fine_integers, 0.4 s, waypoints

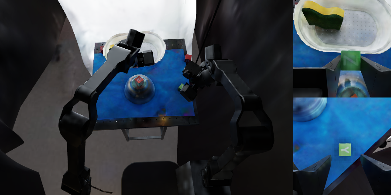R 383 -207 78, 29 33 -90, 76 -65 0, 50. L 489 35 118, 54 -5 -84, 8 -99 11, 25. Camera -15 -3 817, 42 -2 -91, -6 -100 -1
38328,-20662,7793,-26261,-12041,-6073,5048,48858,3484,11787,29304,1593,8505,2513

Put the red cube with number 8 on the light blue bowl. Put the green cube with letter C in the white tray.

38296,-20650,7748,-26258,-12042,-6061,5142,56382,-766,8594,28706,-405,9382,1373
